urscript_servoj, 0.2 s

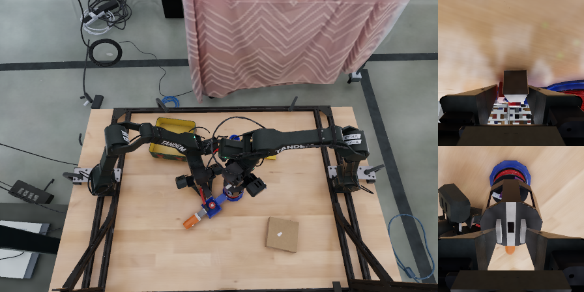R joints -2 110 94 -59 -13 -38, -14 -34 142, -21 28 -94, -80 -60 0, 33. L joints 17 120 68 -34 47 85, -15 79 15, -68 -25 -69, 34 -94 0, 40. Camera -299 27 1019, 43 -1 -90, -2 -100 0
servoj([-0.0414, 1.9127, 1.6424, -1.0218, -0.2212, -0.6607]) # right
rq_move(148) # right
servoj([0.3029, 2.0917, 1.1790, -0.5971, 0.8148, 1.4902]) # left
rq_move(126) # left

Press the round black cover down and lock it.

rq_move(255) # right
rq_move(255) # left
